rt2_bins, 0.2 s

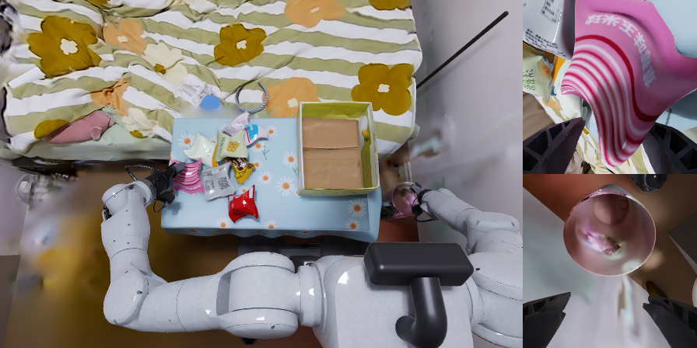R 302 -493 -197, 29 -29 -91, 71 70 0, 79. L 349 497 50, 61 -38 -70, -30 70 -64, 49. Camera 80 203 1061, 24 0 -97, 1 -100 0

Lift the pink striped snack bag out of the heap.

0 128 128 128 128 128 128 1 128 128 128 129 127 128 128
